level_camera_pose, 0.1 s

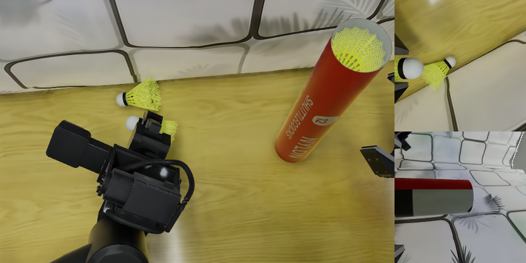R 229 567 220, -82 -43 38, 42 0 91, 106. L -84 737 243, -5 75 66, 42 -58 70, 35. Camera 844, 0 95 31, 100 0 0
R557642305418457538542500591106 L479684311495575566542442570035

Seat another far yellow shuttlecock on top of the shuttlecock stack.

L478681306490568573555443561032
